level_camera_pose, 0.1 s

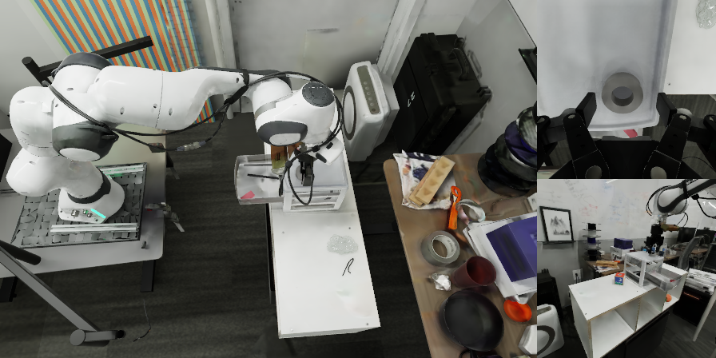R 95 905 481, -2 100 -1, 7 -1 -100, 69. Camera 1403, -1 89 45, 100 1 0
R524726370498600499507499400069

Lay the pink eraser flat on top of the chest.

R518718371496600498512499401068
